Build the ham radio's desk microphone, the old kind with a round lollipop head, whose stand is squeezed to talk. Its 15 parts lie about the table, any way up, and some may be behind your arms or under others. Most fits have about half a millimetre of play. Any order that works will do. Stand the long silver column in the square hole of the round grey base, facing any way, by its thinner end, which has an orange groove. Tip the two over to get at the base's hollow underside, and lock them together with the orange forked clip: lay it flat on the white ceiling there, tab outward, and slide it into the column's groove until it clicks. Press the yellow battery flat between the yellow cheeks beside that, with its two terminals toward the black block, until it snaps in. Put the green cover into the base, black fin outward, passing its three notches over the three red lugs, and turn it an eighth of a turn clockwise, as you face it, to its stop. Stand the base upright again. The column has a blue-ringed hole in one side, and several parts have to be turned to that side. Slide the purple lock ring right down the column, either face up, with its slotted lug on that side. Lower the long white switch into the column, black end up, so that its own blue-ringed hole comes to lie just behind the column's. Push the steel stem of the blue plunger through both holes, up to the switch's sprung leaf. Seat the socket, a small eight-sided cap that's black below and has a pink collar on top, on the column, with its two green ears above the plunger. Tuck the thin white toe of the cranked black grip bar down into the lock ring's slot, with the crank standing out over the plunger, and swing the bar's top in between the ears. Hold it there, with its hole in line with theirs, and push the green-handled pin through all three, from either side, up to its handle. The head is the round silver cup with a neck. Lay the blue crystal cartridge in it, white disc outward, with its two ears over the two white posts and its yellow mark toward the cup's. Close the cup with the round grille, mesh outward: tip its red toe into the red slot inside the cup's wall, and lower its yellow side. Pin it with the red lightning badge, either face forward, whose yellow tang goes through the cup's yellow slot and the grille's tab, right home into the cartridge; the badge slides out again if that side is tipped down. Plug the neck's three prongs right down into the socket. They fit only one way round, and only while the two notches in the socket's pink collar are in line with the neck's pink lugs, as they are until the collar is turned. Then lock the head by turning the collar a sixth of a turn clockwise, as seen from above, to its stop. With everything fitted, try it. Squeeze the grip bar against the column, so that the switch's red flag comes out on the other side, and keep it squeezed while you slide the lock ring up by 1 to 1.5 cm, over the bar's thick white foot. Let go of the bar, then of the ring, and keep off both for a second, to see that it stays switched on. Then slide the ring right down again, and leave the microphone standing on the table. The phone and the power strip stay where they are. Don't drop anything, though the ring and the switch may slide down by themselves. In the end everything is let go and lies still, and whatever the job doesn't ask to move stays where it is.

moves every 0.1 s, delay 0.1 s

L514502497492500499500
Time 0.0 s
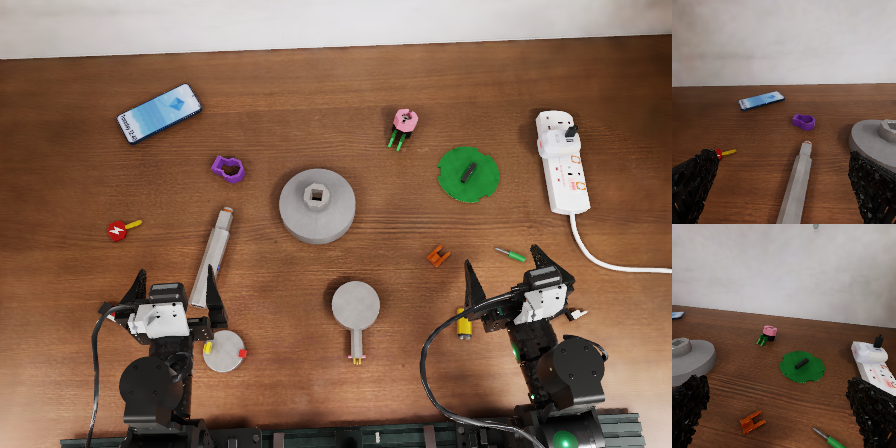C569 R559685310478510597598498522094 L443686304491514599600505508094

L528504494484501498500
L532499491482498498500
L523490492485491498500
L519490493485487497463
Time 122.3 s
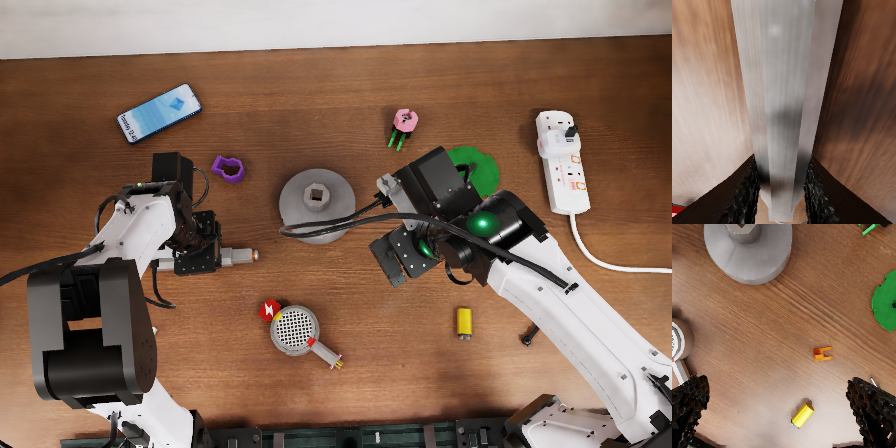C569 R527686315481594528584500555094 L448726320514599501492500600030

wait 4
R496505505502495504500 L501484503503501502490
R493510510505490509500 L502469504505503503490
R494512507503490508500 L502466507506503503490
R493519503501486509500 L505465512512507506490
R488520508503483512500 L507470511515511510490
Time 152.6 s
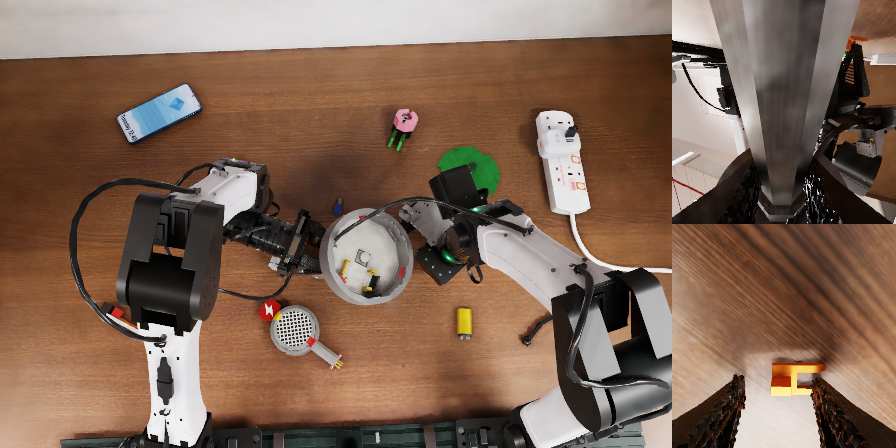C569 R543726320488599512574501568044 L505701310593516468533500595030

R500500500500500500460
R500500499500500500460
R500500500500500500480
R500501499499500501489
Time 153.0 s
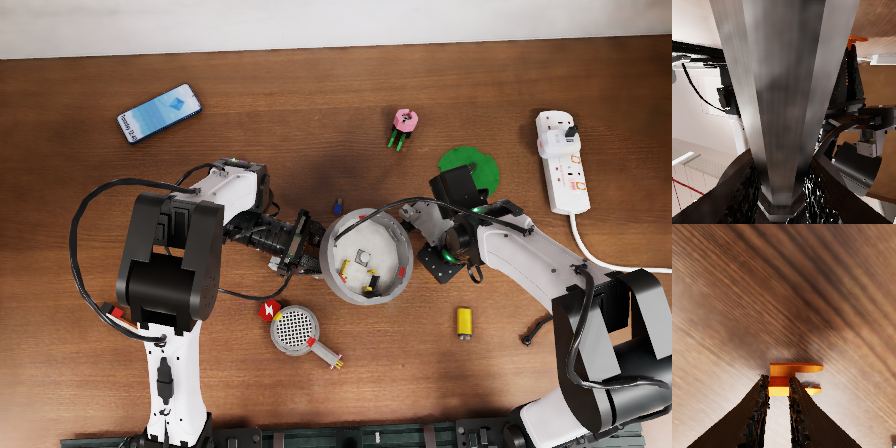C569 R543726320489599513574499568012 L505701310593516468533500595030

R500501499499500501489
R500501499499499501489
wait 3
R499501498
R498501498
R498501498
R499501498
R499501498
R499501498
R498501498
R498501498
R498501498
R499501498
R498490501501502501490
R497479504502504501490
R498485501500509501490
R499490501500512501490
R499493502501513500490
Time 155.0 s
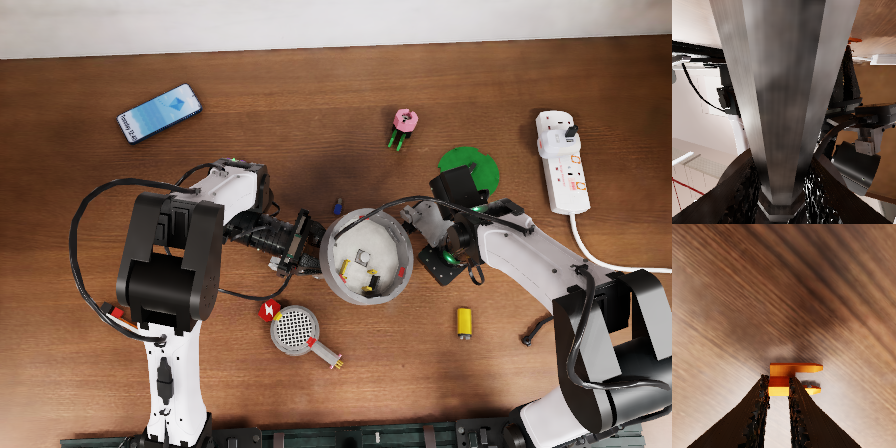C569 R544726318490599510576501565012 L505701310593516468533500595030

R499496500500512499490
R500496500500509499490
R500499501501507499490
R500502502502506499490
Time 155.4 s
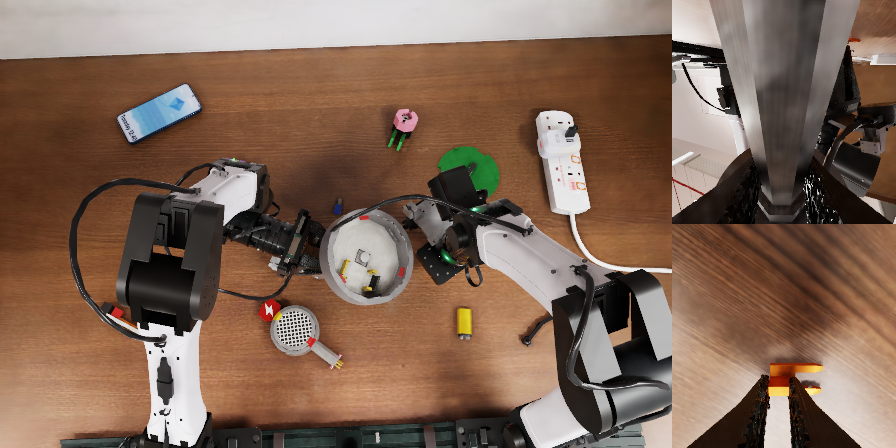C569 R543726318490599510581502558012 L505701310593516468533500595030

R501502501501505499490
R500502503502504499490
R499502506503502499490
R499502507504502499490
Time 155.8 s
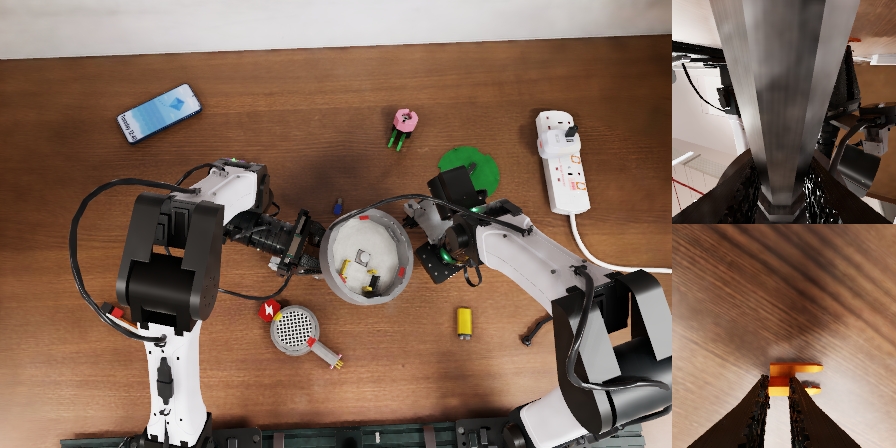C569 R543726319489599511583503555012 L505701310593516468533500595030

R500502504502502498490
R501502501
R501501501
R501501501
R501501501
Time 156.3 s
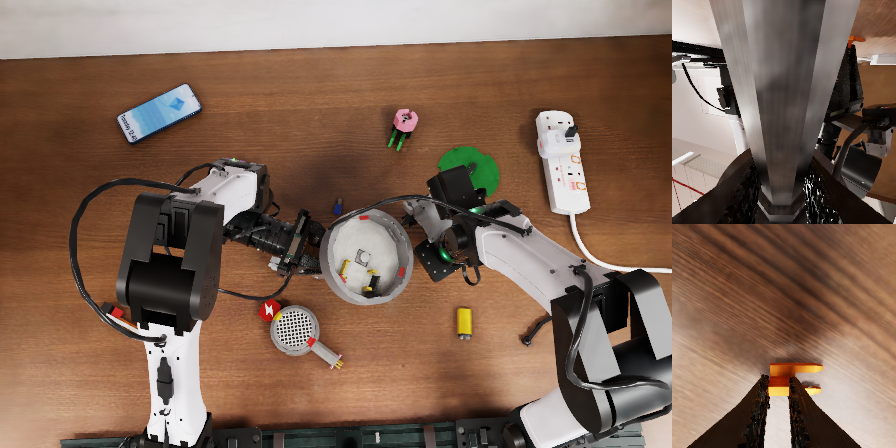C569 R543726320489599513583502555012 L505701310593516468533500595030

R501501501
hold
hold
hold
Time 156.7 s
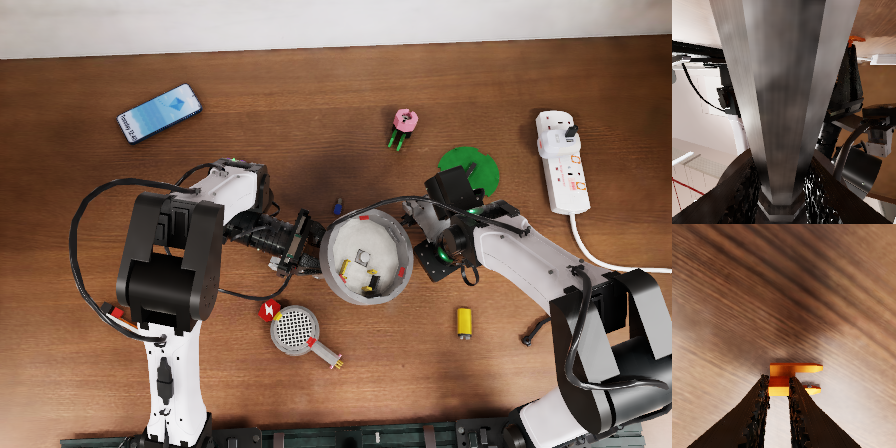C569 R543726320490599514584501554012 L505701310593516468533500595030

R498493507503500501514
R495486513506500502514
R496482510505500502511
R498478507504500502500
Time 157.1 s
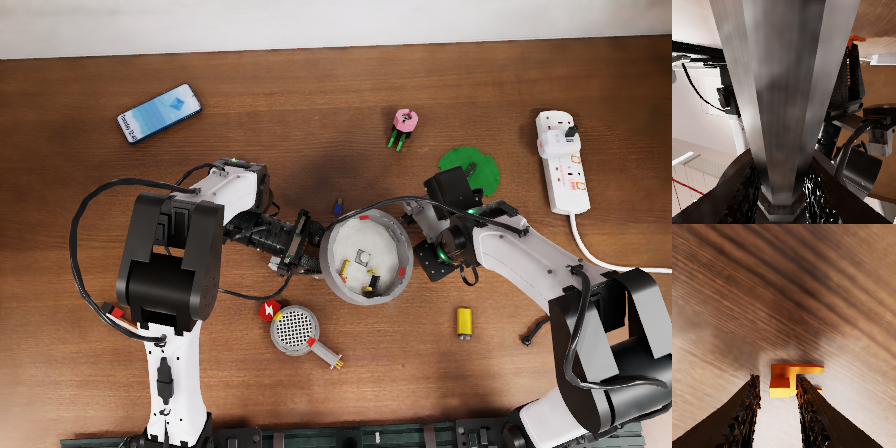C569 R542726320490599514584501554024 L505701310593516468533500595030

R501472501502499501500
R503466497501499500500
R501467504505499502500
R498471512508499503500
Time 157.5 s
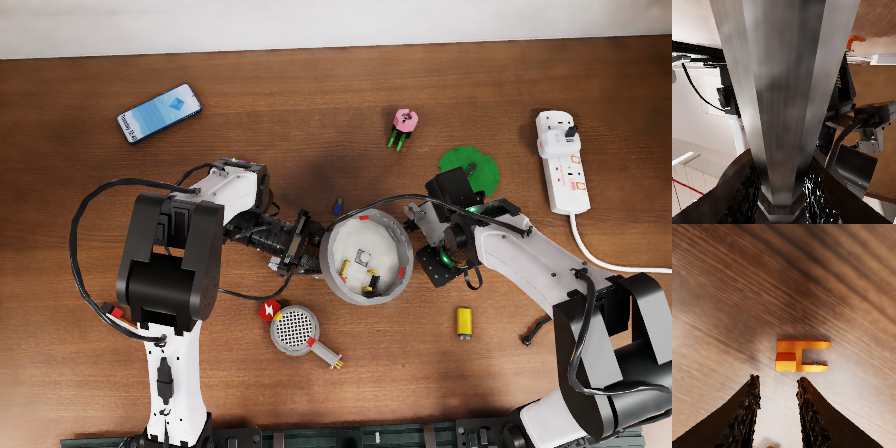C569 R544724316492599508584502554024 L505701310593516468533500595030

R497477512507499503500
R498479512507499502500
R498479512507499502500
R498479512507499502500
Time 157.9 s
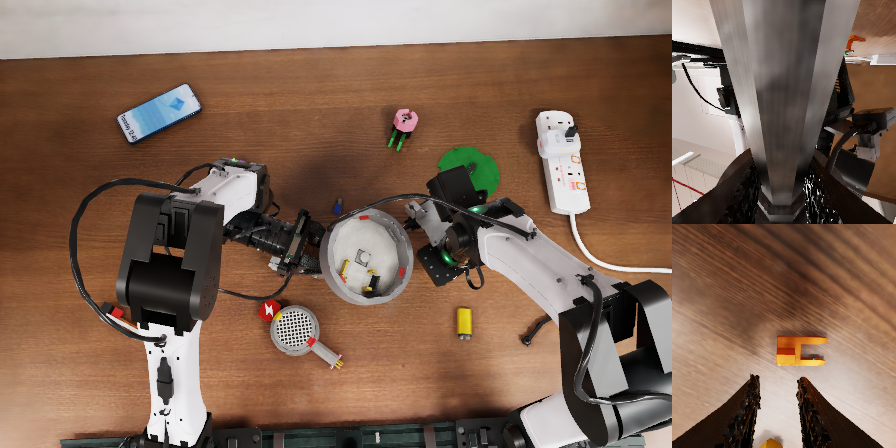C569 R544722316492599509584502554024 L505701310593516468533500595030

R498482510506499502500
R499490506503499501500
R500497501
hold
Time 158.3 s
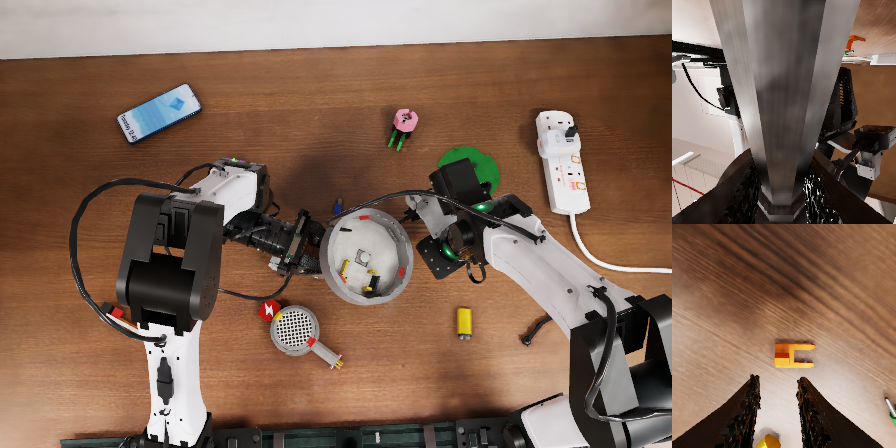C569 R543718319490598514584501554024 L505701310593516468533500595030

hold
hold
R500490500499500500509
R500480500498501499509
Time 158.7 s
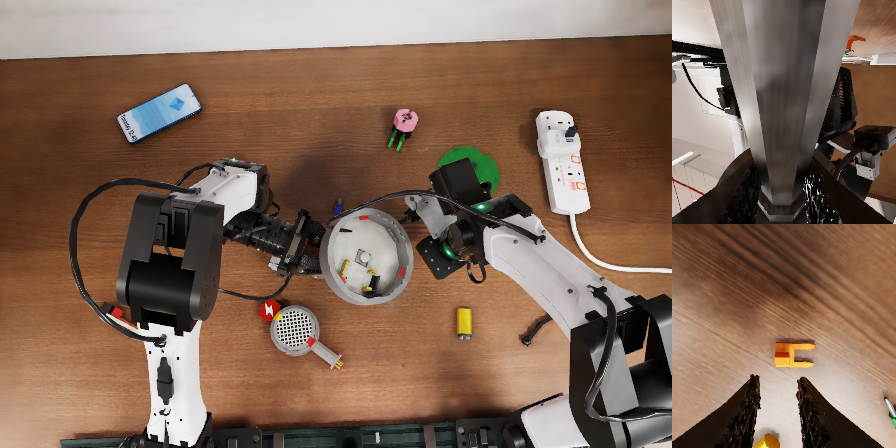C569 R543717319490599513584501555027 L505701310593516468533500595030

R499472503500501499513
R498469506501501500509
R499472505499501499506
R499477504497501498500
